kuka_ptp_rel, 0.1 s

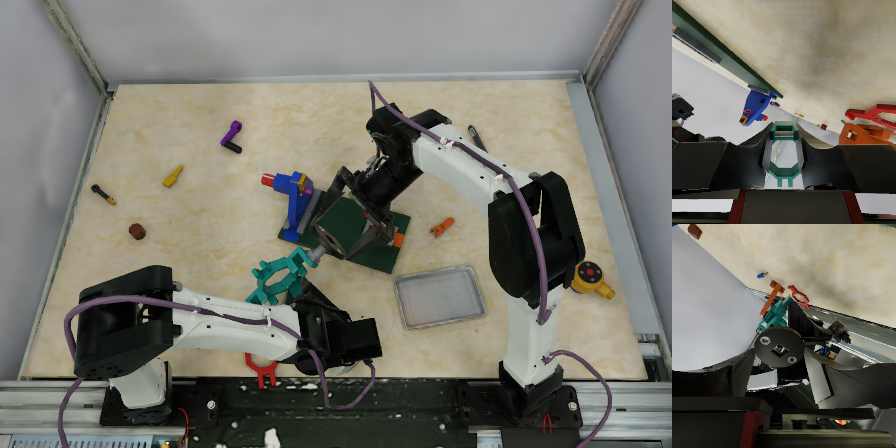R joints 30 112 91 -64 -49 54, 245 1 172, -34 70 -63, -49 -70 -51, 78. L joints -80 99 53 -40 -44 55, 186 65 73, 69 7 -72, -54 71 -45, 32. Camera -167 -35 953, 49 4 -87, 1 -100 -4

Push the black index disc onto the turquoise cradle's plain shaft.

R: PTP_REL {A1 0.40, A2 0.00, A3 -0.42, A4 0.91, A5 0.04, A6 0.64}
R: GRIP(35.7)
L: GRIP(0.0)
